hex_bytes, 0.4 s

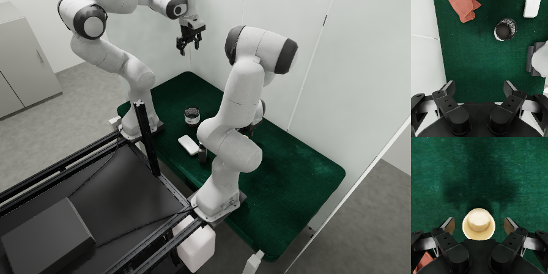R 207 1034 910, 10 99 -10, -76 1 -65, 85. L -82 721 1254, 2 100 2, -76 3 -65, 85. Camera 1079, 0 75 67, 100 0 0

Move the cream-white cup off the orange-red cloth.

8008038228078038010C1800800800800800800000
